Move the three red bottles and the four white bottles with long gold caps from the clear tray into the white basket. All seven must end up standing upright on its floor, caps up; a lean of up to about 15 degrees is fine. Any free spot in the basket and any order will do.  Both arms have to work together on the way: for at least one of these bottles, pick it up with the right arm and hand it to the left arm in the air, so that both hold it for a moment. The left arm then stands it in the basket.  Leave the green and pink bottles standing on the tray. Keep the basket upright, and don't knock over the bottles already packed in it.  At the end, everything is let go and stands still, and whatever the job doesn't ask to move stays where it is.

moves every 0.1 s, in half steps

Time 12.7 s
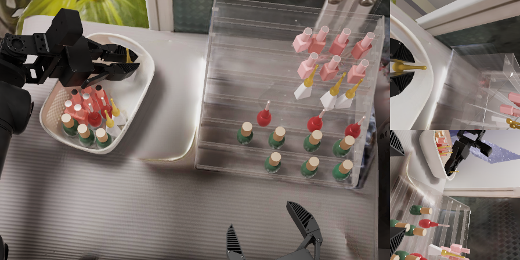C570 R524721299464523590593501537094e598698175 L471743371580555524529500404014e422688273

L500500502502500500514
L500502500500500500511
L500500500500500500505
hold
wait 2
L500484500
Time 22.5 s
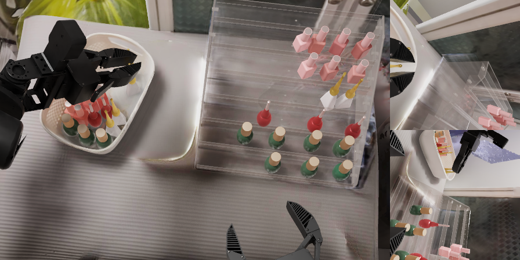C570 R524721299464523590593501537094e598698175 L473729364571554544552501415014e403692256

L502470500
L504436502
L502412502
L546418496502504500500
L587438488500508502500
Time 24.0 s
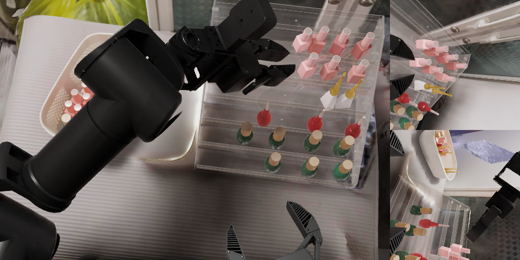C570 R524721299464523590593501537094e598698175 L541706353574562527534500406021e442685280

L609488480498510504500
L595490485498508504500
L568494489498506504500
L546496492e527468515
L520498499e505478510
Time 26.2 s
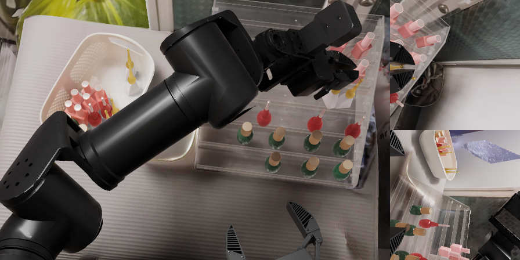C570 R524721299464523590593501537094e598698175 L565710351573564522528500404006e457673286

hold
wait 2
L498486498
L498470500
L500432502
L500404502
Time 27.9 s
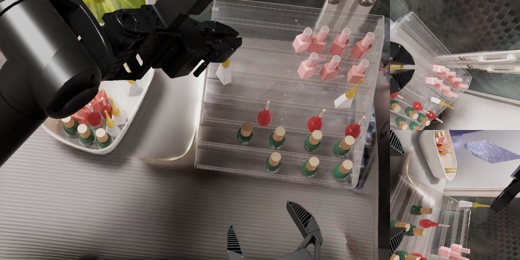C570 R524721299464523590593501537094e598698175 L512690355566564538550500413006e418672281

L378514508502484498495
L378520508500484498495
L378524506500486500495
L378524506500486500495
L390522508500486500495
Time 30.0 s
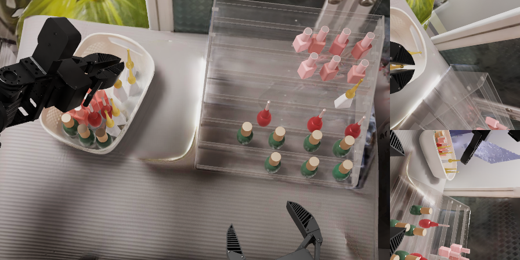C570 R524721299464523590593501537094e598698175 L467722358557564552566501425006e391680255

L504556496e513530489
L506536496
L502520502
L504520500
L504514498
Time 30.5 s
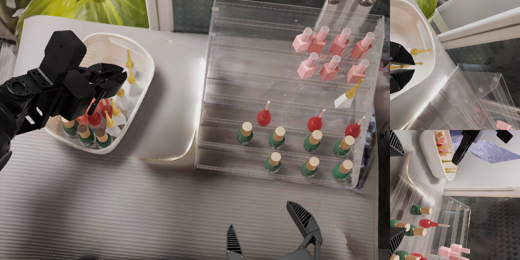C570 R524721299464523590593501537094e598698175 L467729358557564552566501425006e393684253

L504508498
L504502498500500498514
L504500498500500498509
L504500500498500500506
hold
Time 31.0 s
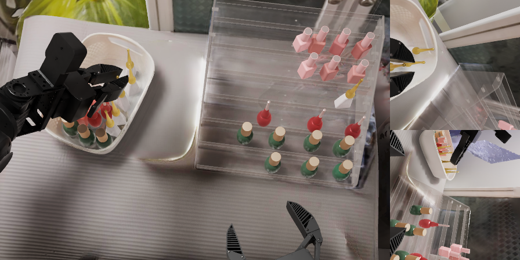C570 R524721299464523590593501537094e598698175 L467730358557564551566500425014e393684253

L504498502
hold
L504500498
L504500498
L504500498
L504500498
L504500498
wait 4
L502484500
L502466500
L506426504
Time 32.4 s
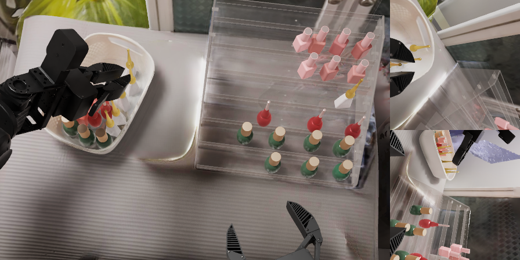C570 R524721299464523590593501537094e598698175 L468726357558565550566499425014e394684255

L510398503502502500500
L560414501506508498500
L604446497506512496500
L635476483502518494500
L635482485504518496500e574530546
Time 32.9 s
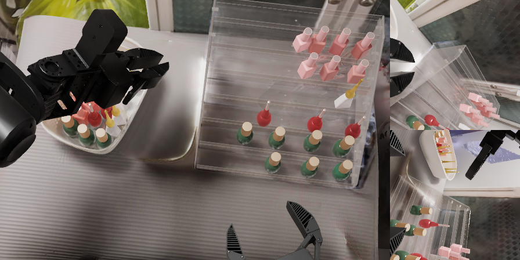C570 R524721299464523590593501537094e598698175 L489711355564562546559499419014e402683264

L634486487504518498500e582528544
L635486485502518496500
L632484487502516496500
L632486487502516496500
L632488487502516496509
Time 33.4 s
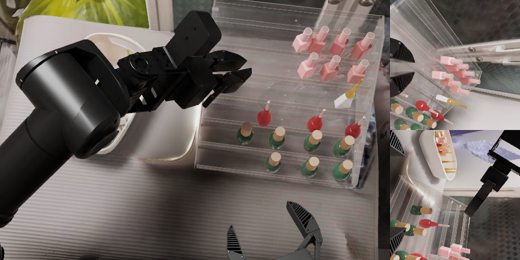C570 R524721299464523590593501537094e598698175 L524708351572558537546499411015e423687274

L632488487502516496509
L633488485502518496506
L631488485502518498500
L620490488502514498500
L610490490504512498500e581478516
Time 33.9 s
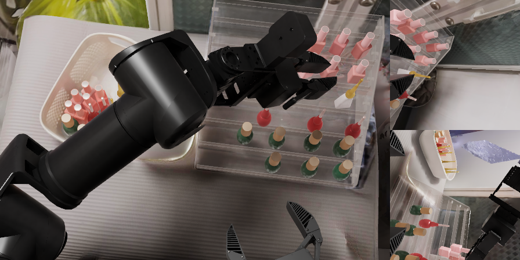C570 R524721299464523590593501537094e598698175 L557705348579555527533499406021e444683281

L578496494502510498500
L552498495500508500500
L520500503
L506498502
hold
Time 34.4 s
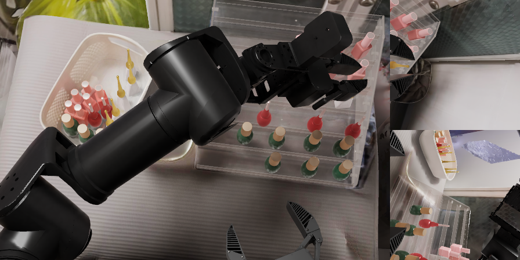C570 R524721299464523590593501537094e598698175 L566704346580555523528499404021e453680283

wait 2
L508510504
L516518505
L522522505
L522524505
L518520505e506488506
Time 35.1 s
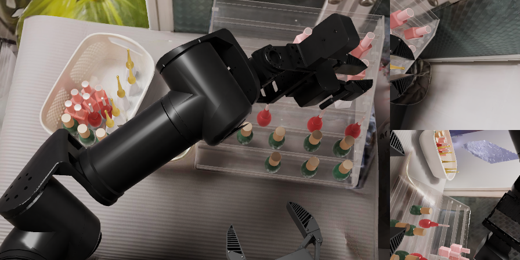C570 R524721299464523590593501537094e598698175 L571708348581555523528499404021e456680283

L514518503e502484508
L504510506502498500479
L498506502500498500479
L500502498500500500486
Le494492504
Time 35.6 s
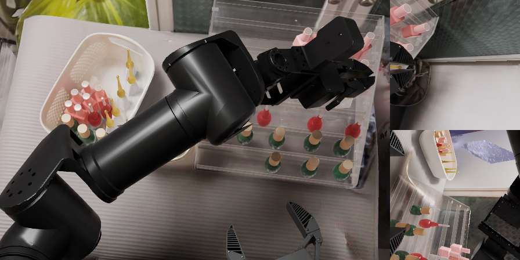C570 R524721299464523590593501537094e598698175 L572710348581554524529500404006e456678283

Le494492504
L496502502
L496502502
L496502502
L498502502
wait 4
L498486502
L498470502
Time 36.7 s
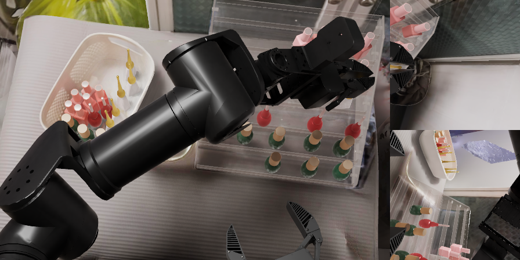C570 R524721299464523590593501537094e598698175 L572709348580555524529500404006e455676284

L502432500
L504404500
L480392505
L454394504e455450522
L411438515e417472514
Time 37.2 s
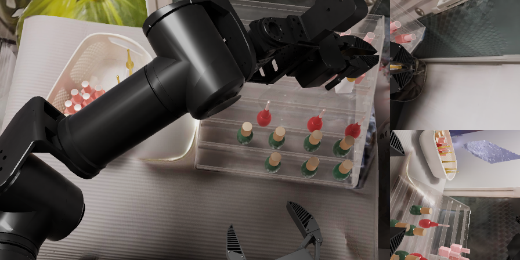C570 R524721299464523590593501537094e598698175 L565689349580554524528499404006e449668288

L385478518
L374506512
L378504510
L380502510
L378504510
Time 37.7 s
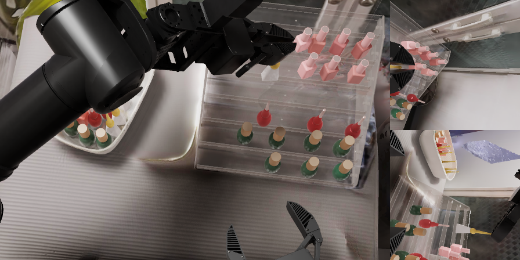C570 R524721299464523590593501537094e598698175 L533689353580555524529500404006e424668285

L378506512
L379506514e424512460
L379508516e432514457
L381512516
L377516522
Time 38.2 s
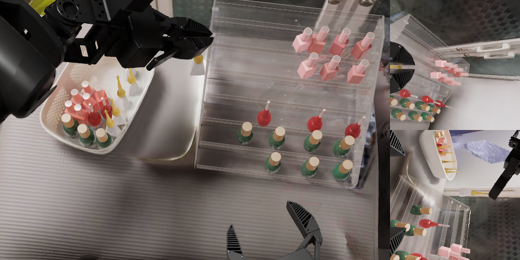C570 R524721299464523590593501537094e598698175 L502691356581554523528500404006e405669275

L377520526
L377524528
L379526526
L389526524e479508475
L401524521e487512483
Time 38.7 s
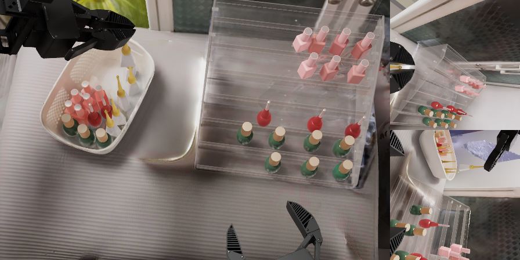C570 R524721299464523590593501537094e598698175 L472697363580555524528500404006e396668268

L433512515
L451508513
L478502505
L490500503
hold
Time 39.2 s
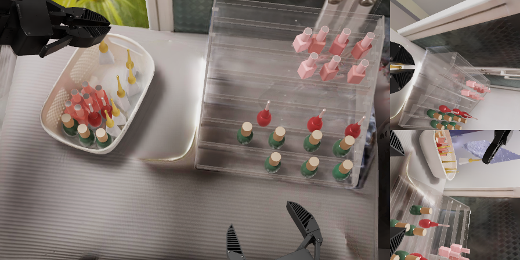C570 R524721299464523590593501537094e598698175 L464699365580555524529500404006e395669266

hold
L500512500
L500526500
L498554500
L502572500
L502588496
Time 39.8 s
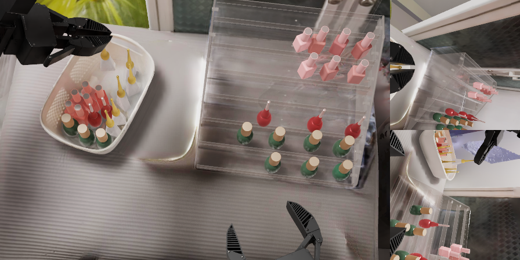C570 R524721299464523590593501537094e598698175 L463709365580554525529501404006e396673266

L502590496
L502584496
L504576498
L504552498
L504536498e516522499
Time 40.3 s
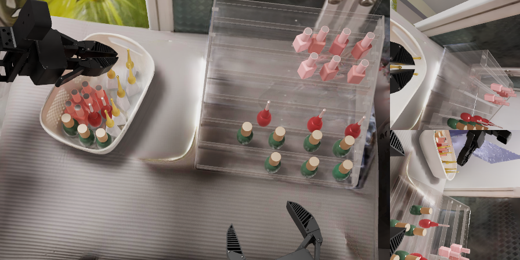C570 R524721299464523590593501537094e598698175 L463727365580555524529500404006e400679266

L502522500e514518499
L504518500
L502510500
L504502498
L504500500502502498514
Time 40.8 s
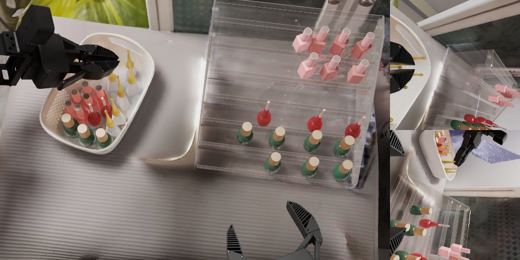C570 R524721299464523590593501537094e598698175 L464730365580554524529500404006e402681265

L502500500502502498510
L502500500500500500507
hold
hold
hold
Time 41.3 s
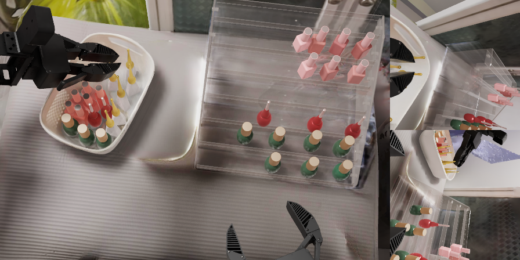C570 R524721299464523590593501537094e598698175 L464730365581554524528501404014e402681266

hold
L500482500
L500466500
L504430500
L512402497
L557422481502494500500
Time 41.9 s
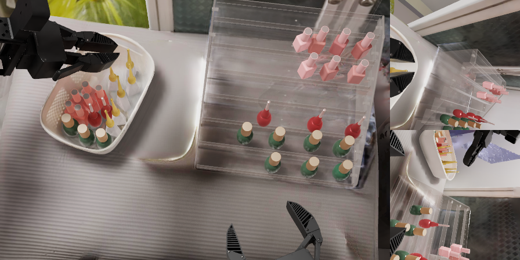C570 R524721299464523590593501537094e598698175 L466716364580554526531500405014e399678265

L600456465502488500500
L627490443500492498500
L627498441500492498500e528548491
L629502443498490500500e544556498
L631498445500490498500
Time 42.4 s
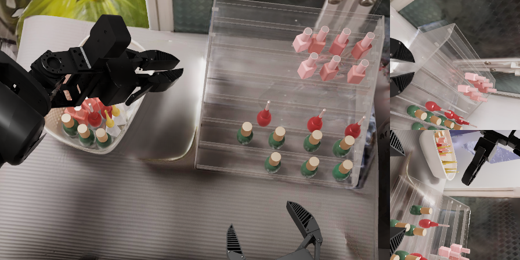C570 R524721299464523590593501537094e598698175 L496714353575555536542501409014e403686263

L629496445500490498508
L627498443498490498508
L619496448500490498506
L608498454500490498500e590552499
L578500464
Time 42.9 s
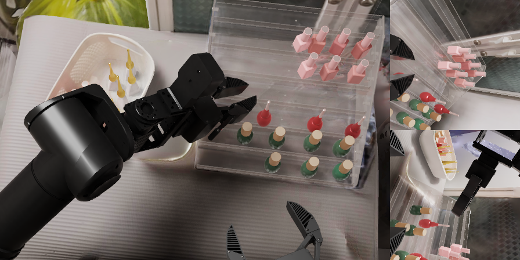C570 R524721299464523590593501537094e598698175 L524714342571555543552501414021e421697264

L553498475498498498500
L522500491
L512498493
hold
hold
L508510504
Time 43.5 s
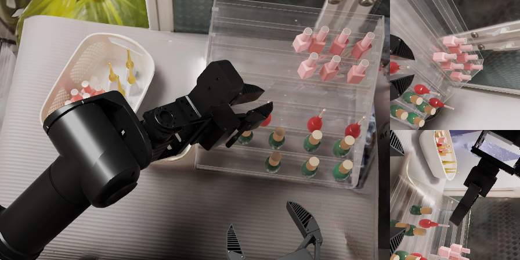C570 R524721299464523590593501537094e598698175 L529714340571555544553500415021e427700264

L516518507
L520524507
L520522509
L518520509
L516516507
